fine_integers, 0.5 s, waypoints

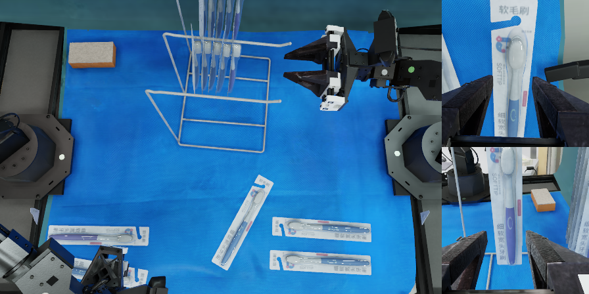R 129 -108 215, 8 100 -2, 100 -8 -2, 33. L -271 232 55, 1 2 -100, -99 14 -1, 33. Camera -162 28 768, 24 -1 -97, 0 -100 1
12850,-10806,21533,-12937,-11655,-12482,3276,-27110,23232,5457,-20404,23602,164,3261

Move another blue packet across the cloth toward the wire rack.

12849,-10806,21560,-12916,-11675,-12488,3320,-27245,23198,4778,-20475,23824,133,3344
